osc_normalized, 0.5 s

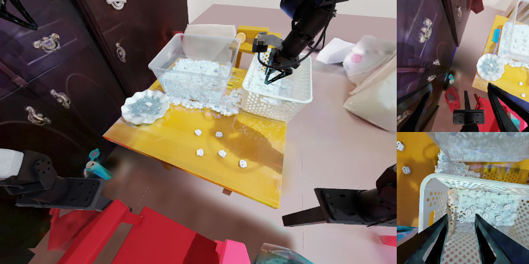R 362 -199 134, 9 29 -95, 97 -23 2, 47. L 280 445 318, 50 2 -87, 0 -100 -2, 98. Camera -83 0 424, 59 6 -81, 5 -100 -3

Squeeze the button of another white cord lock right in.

[-0.231, 0.268, 0.078, -0.099, 0.024, 0.077, 0.02, 0.000, 0.000, 0.000, 0.000, 0.000, 0.000, -1.00]
